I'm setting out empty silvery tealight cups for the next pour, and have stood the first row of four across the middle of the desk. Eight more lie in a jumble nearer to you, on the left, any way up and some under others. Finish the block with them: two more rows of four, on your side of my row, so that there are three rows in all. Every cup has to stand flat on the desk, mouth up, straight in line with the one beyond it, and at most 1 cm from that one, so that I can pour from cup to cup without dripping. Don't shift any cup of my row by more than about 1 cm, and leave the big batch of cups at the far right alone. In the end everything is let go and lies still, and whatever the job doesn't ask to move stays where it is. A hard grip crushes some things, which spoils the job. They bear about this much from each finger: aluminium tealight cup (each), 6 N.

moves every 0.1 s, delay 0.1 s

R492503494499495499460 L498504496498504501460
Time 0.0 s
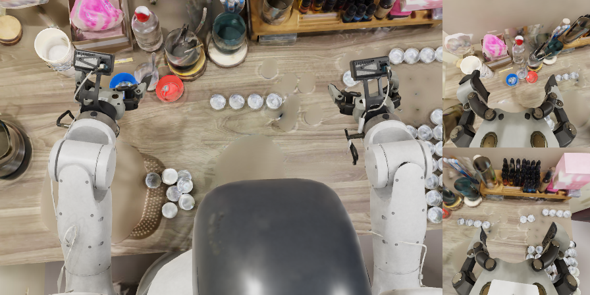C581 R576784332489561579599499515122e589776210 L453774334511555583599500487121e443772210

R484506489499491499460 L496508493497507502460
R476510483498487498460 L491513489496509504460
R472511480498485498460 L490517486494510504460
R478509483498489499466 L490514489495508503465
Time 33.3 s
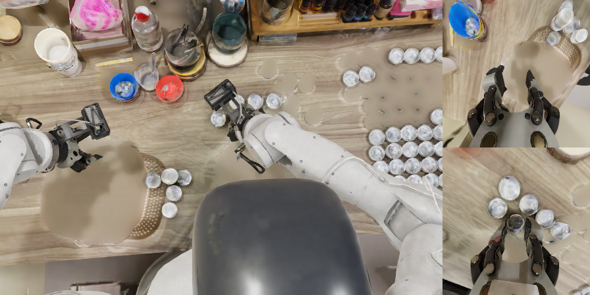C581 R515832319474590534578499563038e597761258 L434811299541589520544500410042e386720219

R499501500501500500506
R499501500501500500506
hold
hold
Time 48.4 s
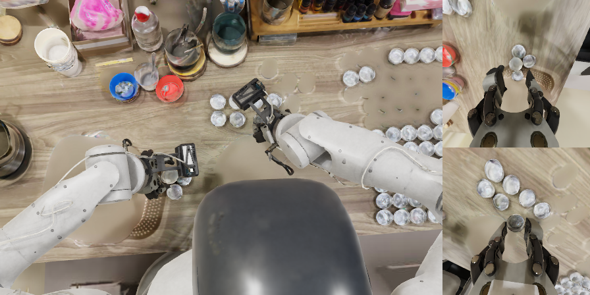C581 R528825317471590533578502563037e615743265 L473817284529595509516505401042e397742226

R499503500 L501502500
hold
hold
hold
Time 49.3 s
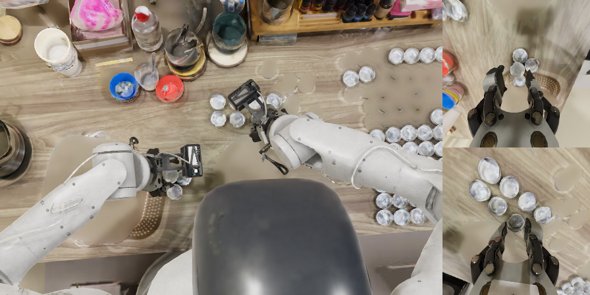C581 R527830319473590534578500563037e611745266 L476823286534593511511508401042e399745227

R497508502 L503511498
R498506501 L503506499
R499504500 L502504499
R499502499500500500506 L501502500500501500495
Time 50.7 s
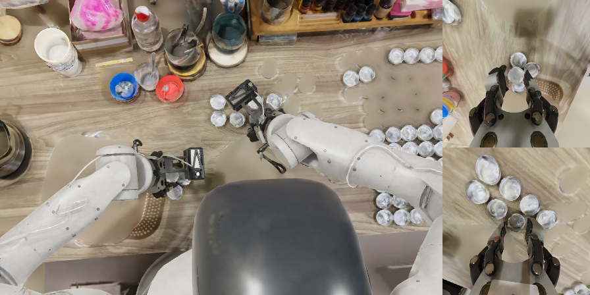C581 R526831319472590534577500563042e610746265 L477825285535593510510507401034e400747227

R502486495505501504500 L505487502493496495500
R501484492507501507500 L505485505490494493500
R501482491509501509500 L507483505487493492500
R500482489510501509500 L506483508486493492500
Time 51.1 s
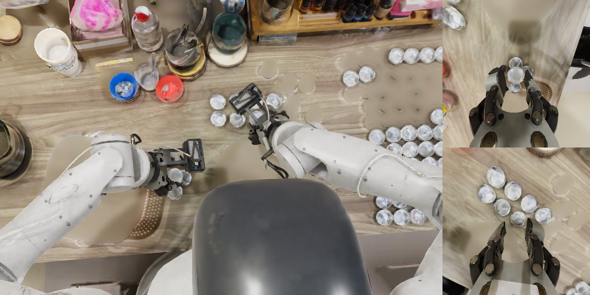C581 R525824317464582544578500563042e616745261 L480819284544590498517489402034e401746229

R499483488510501508500 L506483509487493491500
R497483488509501509500 L506484509487493491500
R496483488509501509500e513506477 L506484508486493491500
R497484489509501509500e511507478 L507484509486493491500
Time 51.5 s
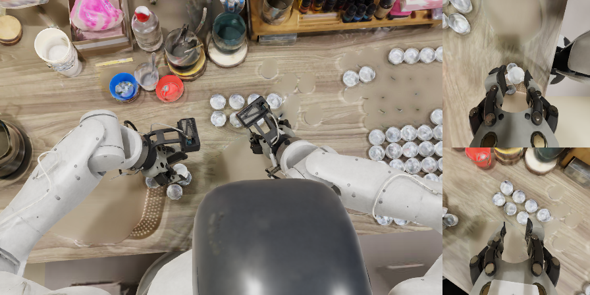C581 R524816314455569557578500562042e622746254 L484812287557581485524466409034e402746234

R496485487509501509500 L506484510487493491500
R496485488509502508500 L507484509487493491500
R494484488509501509500 L506485509486493491500e503495515
R494484488509501509500 L507485509486493491500e502494516
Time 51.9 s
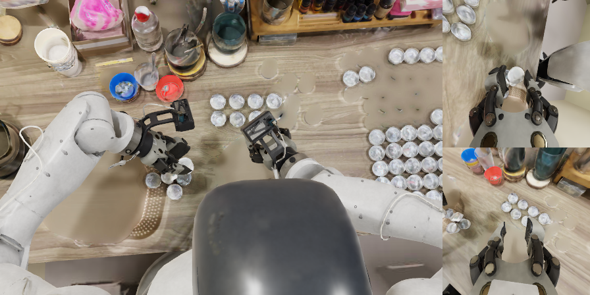C581 R521809310447553566579502561042e625748247 L487804290570567476526445421034e404746239

R495485488509501508500 L505486509486493492500
R494485488510501509500 L506486508486493492500
R494485488510501509500 L507486509486493491500
R494486488509501508500 L507486508485494491500
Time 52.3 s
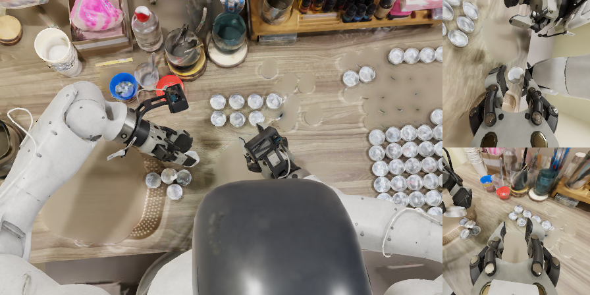C581 R518801306442535574579503561042e626750241 L490798293581551471524426437034e405745244

R493486489509501508500 L507486508485494491500e504495512
R492486489509501509500e496512484 L508486509486493491500e502494512
R493486489509501509500e495513484 L506487509486493492500
R493486490509501509500 L507486508486493491500
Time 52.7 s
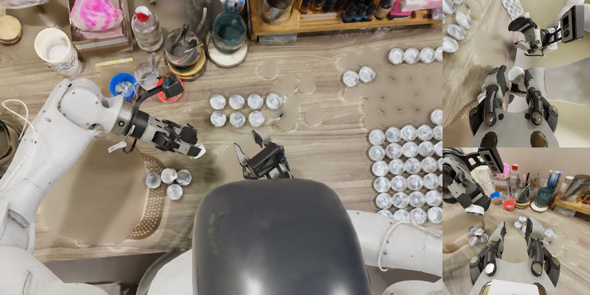C581 R515794302440516578580505560042e625754236 L493791297590533471518412457034e407745247

R492486490509501508500 L508486507486493491500
R491486490509501508500 L507486507485493491500e503500505
R491485491509501509500 L507486507485494491500e503499505
R491485492509501509500 L507488507486494492500
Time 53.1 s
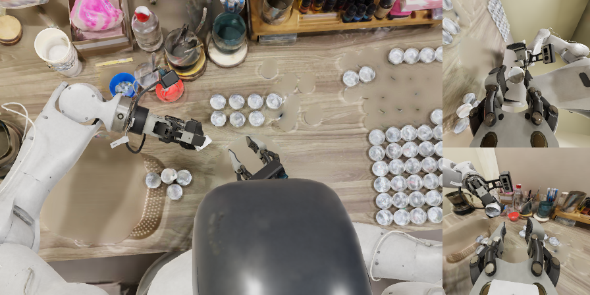C581 R512787299440496580579506560042e622759233 L496784300596514475508403478034e409746248

R491485492510501509500 L509486507486494491500
R490485492510501509500e484515489 L509486505485493490500
R489486493509501509500e482515489 L509486505485493490500
R491491498507501507500 L507491501488495493500e499502497
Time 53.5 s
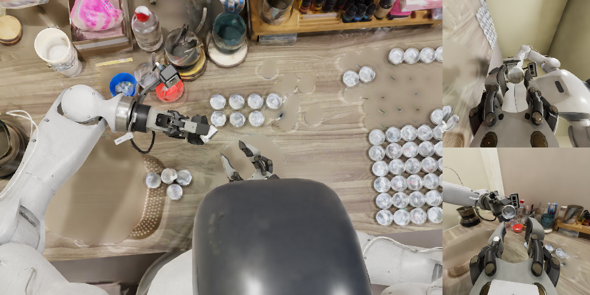C581 R508780295442476578579508561042e616763230 L500778303599496484496400499034e411748248

R493496502505501505500 L506495498492497495500e498500497
R495497503504501504500 L504497497494497496500
R497499502502501502500 L503498498496498497500
L501501498
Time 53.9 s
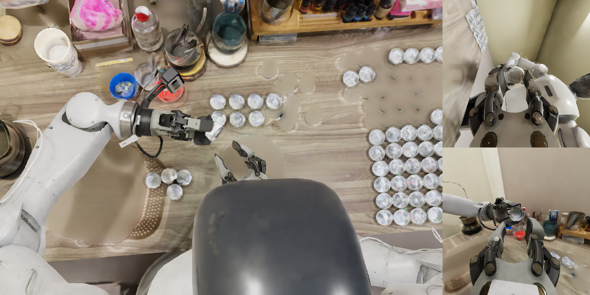C581 R506778296445469577579509561042e612766229 L502776303599488489489401508034e411748247

hold
hold
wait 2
R496497506
R493494513500499500500
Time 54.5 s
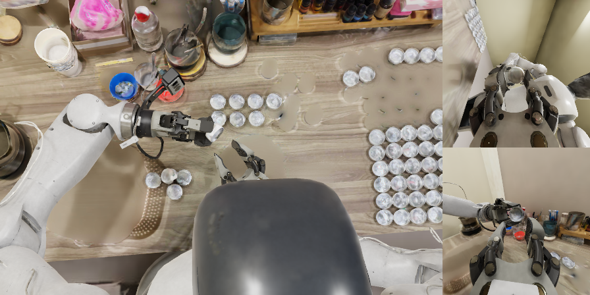C581 R505778296445469577579509560042e611767230 L502776303599488489489401508034e411749246

R492493515
R493494513
R494496508
R496497506
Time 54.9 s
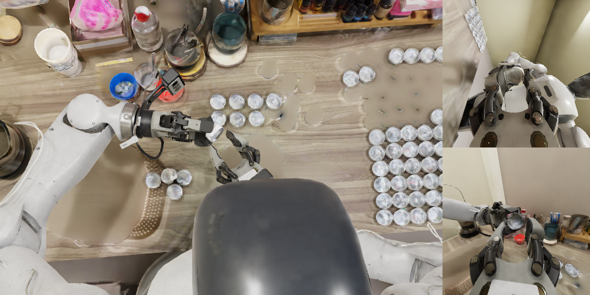C581 R502776301444468577579508561042e609767232 L502776303599488489489401508034e411749247

R498499503499500500495 Le497495503
R499500502499500500495 Le497495503
R499500501500499500493
hold
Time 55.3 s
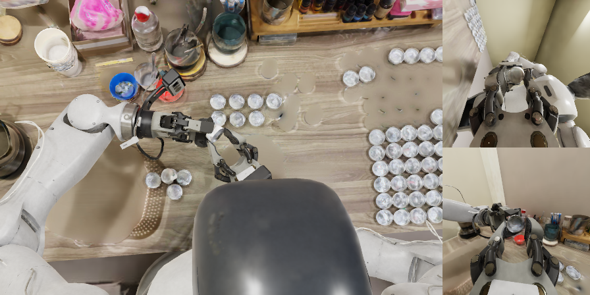C581 R502776302444469577579509561037e609767233 L502776303599488489489401509034e410748247

hold
hold
hold
L500500499500500500509
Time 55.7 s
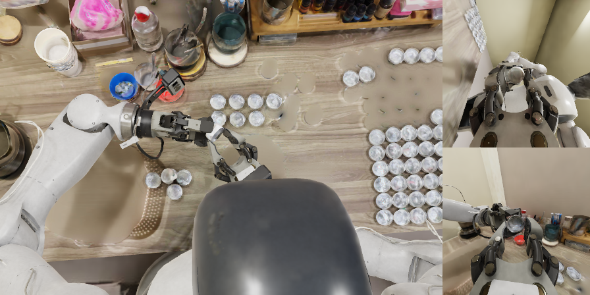C581 R502776302444469577579509561036e609767233 L502776303599488489489401508034e410748247

L500500499500500500509
L500499500500500500506
hold
hold
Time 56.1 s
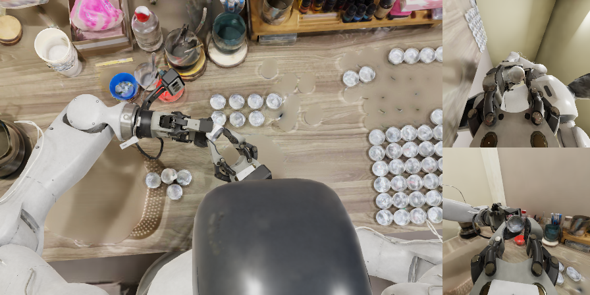C581 R502776302444469576578509561036e610767233 L502776303599488489489401508042e410747247

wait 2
R503500497 L498501502
R505499494 L496501505
R509501492497500498500 L493504506503503504500
R513504492494500495500 L491506507506505507500
R516510496491500492500 L488509505508507509500
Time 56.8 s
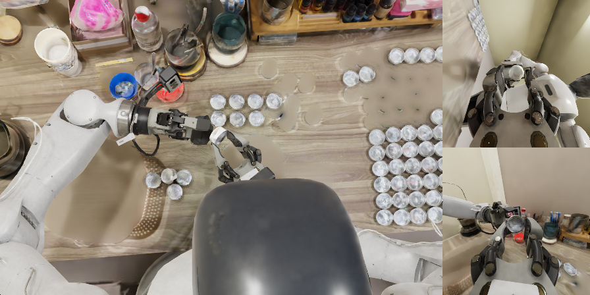C581 R504777300443473577579508561036e612765232 L500777304599492486493400506042e411747249

R518513500490499491500 L487513501509509511500
R518514503490499491500 L487515498509510512500
R517514505490499491500 L488514497510510513500e498483516
R516514506490499490500 L489515495510510513500e497482514
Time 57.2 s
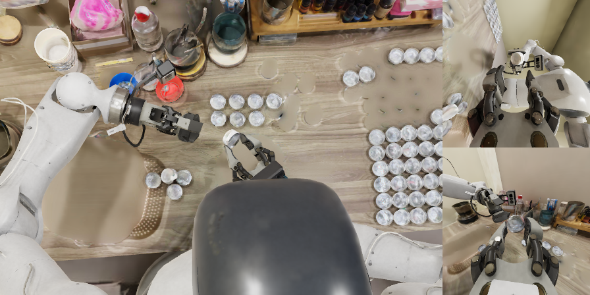C581 R512784301439495579579507561036e622758232 L494784304595513472511401491042e411742255

R515514507490499490500 L488515494510510513500
R515513507490499491500e514486500 L489515493510511512500
R515513507490499491500e512487500 L489514493510511512500
R515513509490499491500 L490514493510510512500
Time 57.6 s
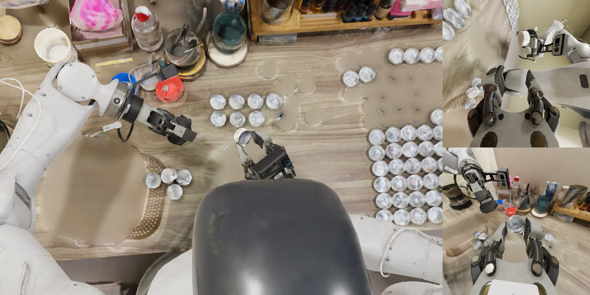C581 R518792303439517577579505561036e627753233 L489791301585535462527407475042e409736259

R514513509490499491500 L490514492510510512500e495481509
R514513510491499490500 L490514492509510512500e495480509
R513513509491499490500 L489515492509511513500
R513512510491499491500 L490515492510510512500
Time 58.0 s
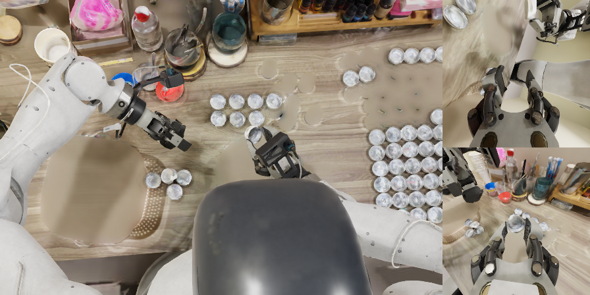C581 R524799306442538572578503562036e631748236 L485797297571555456538418458042e408730261

R513512510490499491500 L491514492510510512500
R513513511490499491500 L491514491509510512500
R512512511491499491500 L492514491509510512500e498485506
R513514512491499490500 L491515491510510512500e498484506
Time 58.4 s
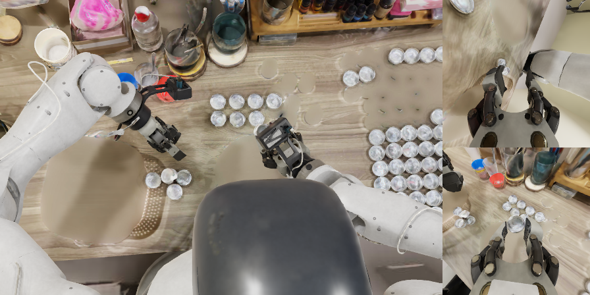C581 R529806309447557563578503563036e631745240 L481804294554572457544432441042e407727262

R512514512491499491500 L489515492510511513500
R511513513491499491500 L491515491509510512500
R510514512490499491500 L493515491509510512500
R509514513490499491500e490505513 L493515491509511512500
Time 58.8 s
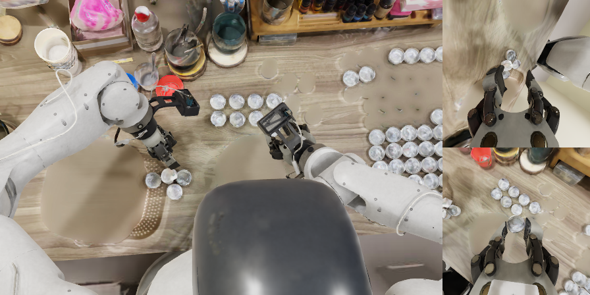C581 R534814312455573552577501564036e630744245 L476811291532587462546450426042e407723264

R508513512491499491500e489505512 L495513492509510511500
R504507509495500495500 L498508494506506506500
R502506507496500497500 L499507495504505505500
R503508505495500496500 L497508497505505506500e505494507
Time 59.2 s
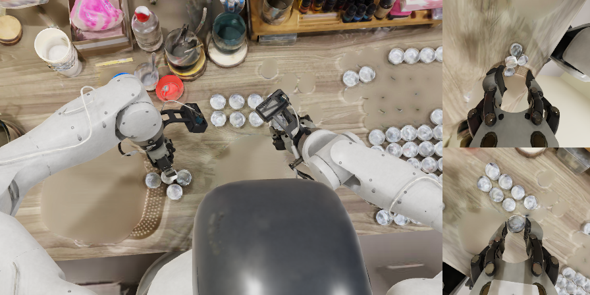C581 R537819315462582543576501565036e626745249 L474815289518593468543464418042e408723265

R503507506496500496500 L498508495504506506500e505493508
R501506505497499497500 L497506497503505505500
R500505503497499497500 L499504498503503503500
R499505503497500497500 L499504498503503504500
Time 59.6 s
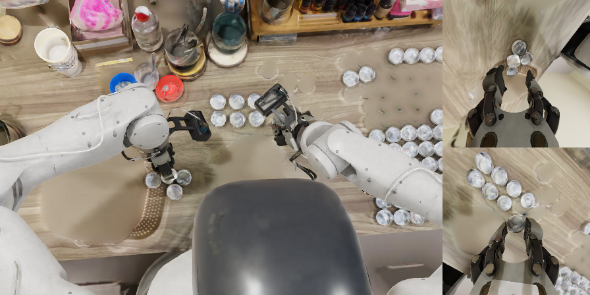C581 R539821317467586539576500565036e624746252 L473818287510595472540470413042e409721267

R498505503496500497500 L500505498503504505500
R498506503496499497500 L500506498504504505500
R498504503497499497500 L500505498503503504500
R498502501 L500502498501502502500e504495505
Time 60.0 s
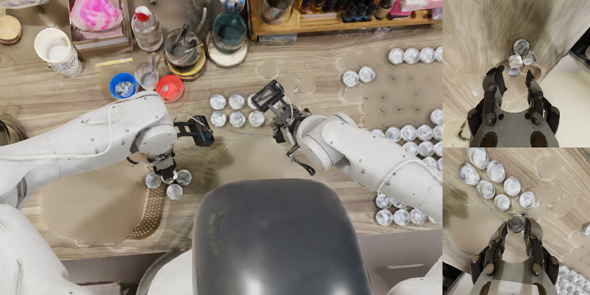C581 R539824318471590533575500566036e621746255 L473820287502597477538478410042e411721268

R498500501 Le503494504
hold
hold
hold
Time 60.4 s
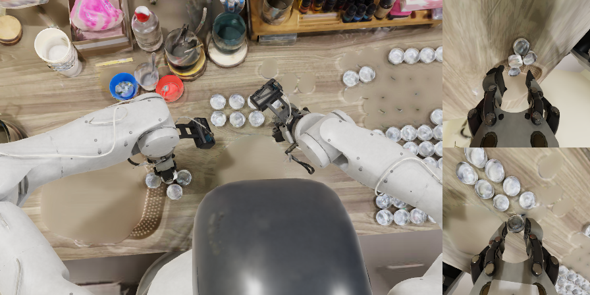C581 R539824318471590533575500566036e620747256 L473820287501597477537478410042e412721269

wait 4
R497505502 L500508498499501500500
R495511504 L500516497
R494513505501500499500 L499519496498501500500
R495513504 L499518495
R496510503 L499514497
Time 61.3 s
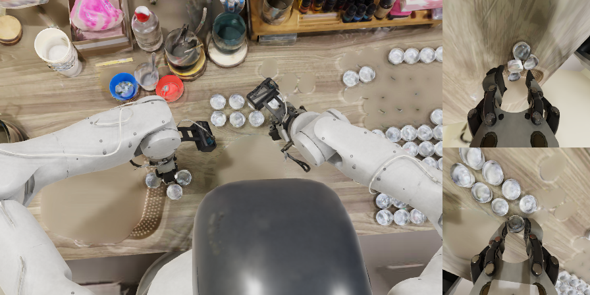C581 R537829320472590534576499565036e618748257 L473826286501597475536477410042e414723270

R497508502 L499511497
R498505501 L499507498
R499503500 L499504498
R499502500500500500507 L499502500499500500495
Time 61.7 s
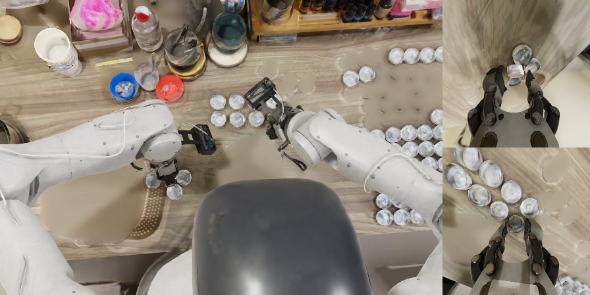C581 R536831321472590534576499565036e616749257 L473829284501597475536476410042e415725270

R499501500500500500507 L500501501499500500495
R500501499500500500505 L500501500500500500492
L499500499500500500494
L499500500
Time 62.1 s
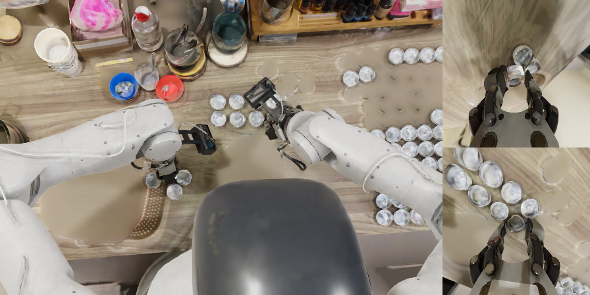C581 R536831321472590534576499565042e616749257 L473830285501597474536476410035e415725270

hold
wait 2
R501496499 L500497500
R502493498 L500494500
R502489496498500503500 L501489501503500496500
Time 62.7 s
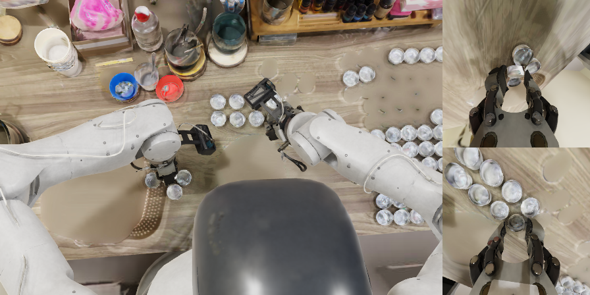C581 R536830320472590534576499566042e617749257 L473829284501597474536475410033e413724269

R501485495496501507500 L502486503506499491500
R499482494494503511500 L504483504508497487500
R496481493492503513500 L506481505510497485500
R494481493492503514500 L508482506511497484500
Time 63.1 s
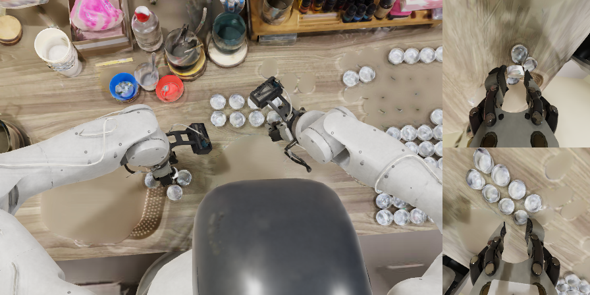C581 R535823316460588526576516563042e621747254 L475823286519597485534480408033e405721263

R492482494493503514500 L509484506510497483500
R490484492492503514500 L510486505509498483500
R489484492492503514500 L511487506510498484500
R488484492492503514500 L513488506510497484500
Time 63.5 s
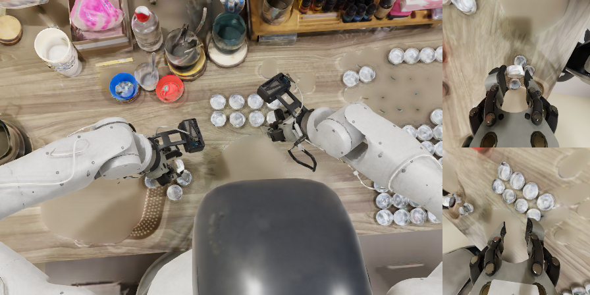C581 R530816313443581518573539556042e623747251 L480817289542591501533486407033e396718253

R488485492492503514500e501507489 L513488506510497483500
R487486493492503513500e499509489 L512489506510497484500
R486487492492504514500 L512490506509497484500
R484487491492503514500 L514491507509497484500
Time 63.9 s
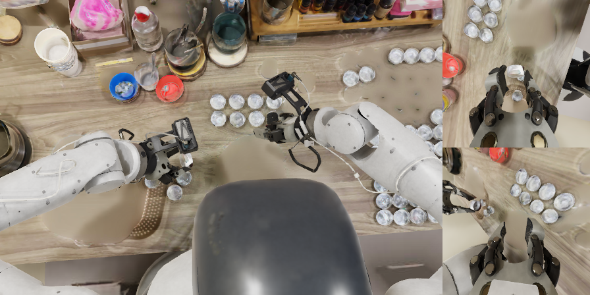C581 R524810309429569512565559547042e624750247 L487811292563576516534491406033e392719246

R486488492491503514500 L513493508510497484500e497511488
R485487493492503514500 L513493508510497484500e499513489
R485488493492503514500 L512494507509497484500
R483489492492503514500 L513493508510497484500
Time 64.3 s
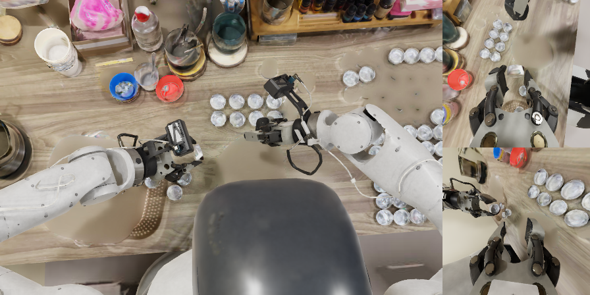C581 R518804305416554507553577537042e623752245 L493807296578555529536497407033e392723243

R485490493492503513500 L513494507509497485500
R490494495495502508500 L508498503505499491500
R492496497496502506500 L507499503504499493500
R491494497496501508500 L508496505505498492500
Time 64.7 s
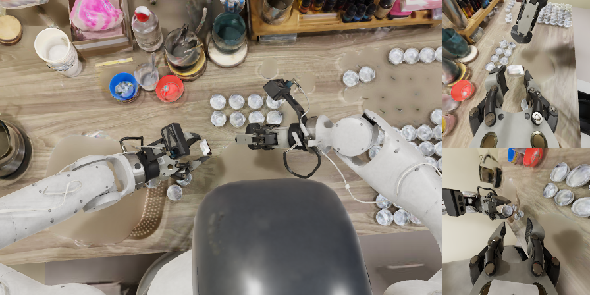C581 R513801303410543505543586528042e622755243 L497805299585538536539501408033e394728243

R491495497496501507500 L507498503505499493500
R493497497497501505500 L506498503504499494500
R494497498498501504500 L504499503503499495500
R495499499497501505500 L504498503503499495500
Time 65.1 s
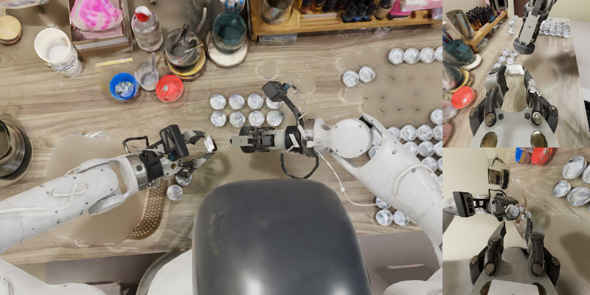C581 R510800301407536505536590523042e620757242 L500804300588527539540502409033e396731243

R494499499497502506500 L504498503504499494500
R493500498496502506500 L506498503504499493500
R495499498497501505500 L504500502503499495500
R498500500 L502500501
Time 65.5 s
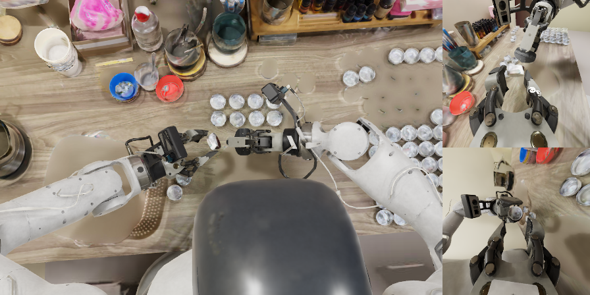C581 R508800300405530505530593519042e619758241 L501803301589518542542503409033e397734244

hold
hold
hold
R492502500501500500500
R485505500501500499500
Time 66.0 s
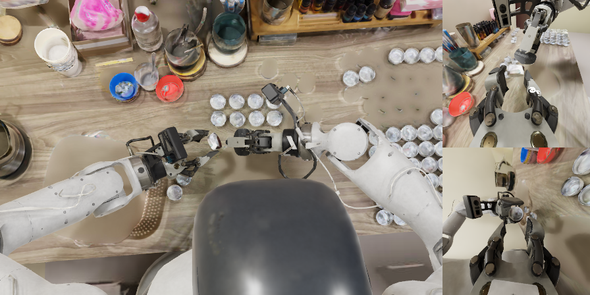C581 R507800301404529505530594519042e617759241 L501803301589517542542503409033e398735244

R483505499
R485504500500500499500
R490503501
R493501501
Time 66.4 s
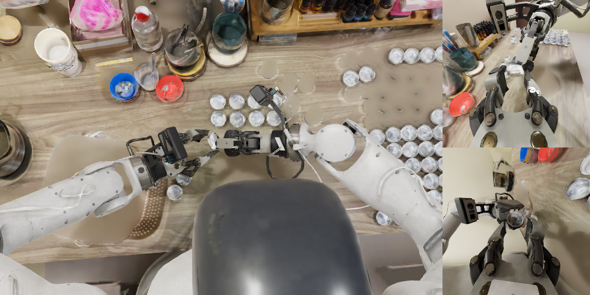C581 R502802300405530505531593519042e615761242 L501803301589517542542504409033e398735244

R497501501501501500495
R499501501501501500495
R500500499500500500494
hold
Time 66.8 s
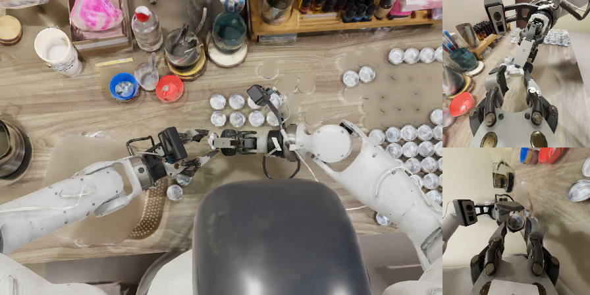C581 R501802301405530506531593519037e614761242 L501803301589517542542504409033e398735244

hold
hold
hold
L500500500500500500510
L500500500500500500510
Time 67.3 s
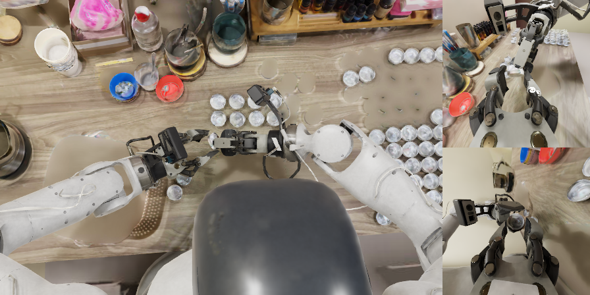C581 R501802301405530506531593519037e614761242 L501803301589517542542504409036e398735244

L500500500500500500506
hold
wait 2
R502499501 L495502498
R504498502 L489504496
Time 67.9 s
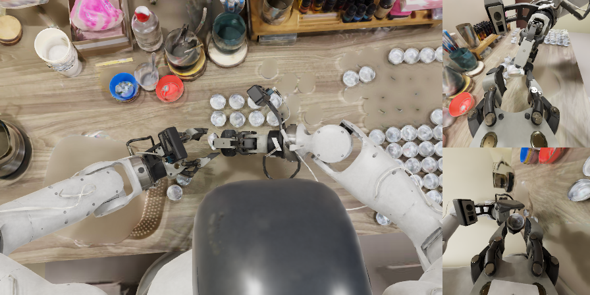C581 R501802300405530506531593519037e614761242 L501802301589516542542504409042e397734243

R508498504503499495500 L479507495498500504500
R510498506505499491500 L474509494496500508500
R510501507508498487500 L468506497494500511500
R510506506510497484500 L465504498493500512500
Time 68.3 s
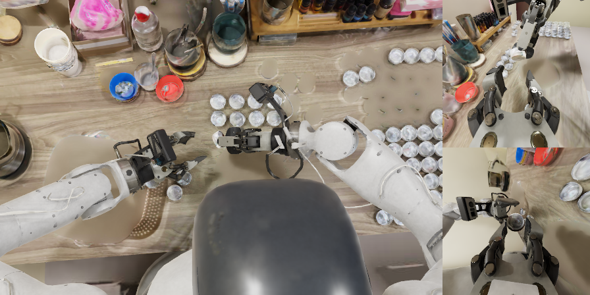C581 R505803302409542507542587525037e616759244 L491806299587528541542503409042e394730240

R506503504506498491500 L478501501497499508500
R502505502506497491500 L478501500497499508500
R502513502508497486500 L471503498494500511500
R500506502506498491500 L477501501496500508500
